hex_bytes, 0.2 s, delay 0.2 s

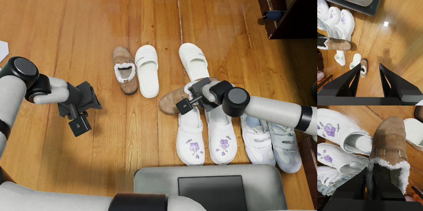R 160 797 353, -5 99 15, -49 -16 86, 15. L -195 683 272, 33 94 1, -88 31 -37, 48. Camera 977, 1 92 39, 100 -1 0

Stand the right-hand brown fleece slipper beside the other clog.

8D882C8158317E9628FFF800800800800800800768
